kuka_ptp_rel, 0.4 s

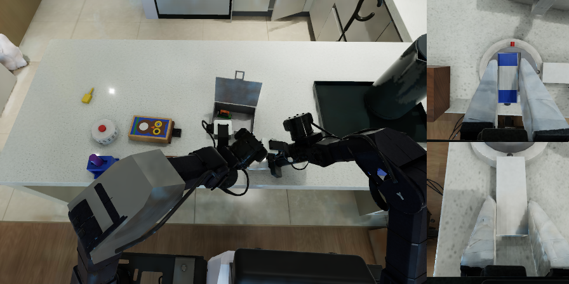R joints 25 130 -63 -9 46 -54, 331 -30 16, -3 82 -58, 100 4 1, 26. L joints -49 116 -73 20 31 -44, 330 68 84, 58 4 -81, 4 -100 -2, 16. Camera 72 74 691, 43 2 -90, 4 -100 0

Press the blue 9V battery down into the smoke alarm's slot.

R: GRIP(0.0)
L: PTP_REL {A1 -0.11, A2 0.82, A3 2.70, A4 -4.44, A5 0.10, A6 0.41}
L: GRIP(0.0)
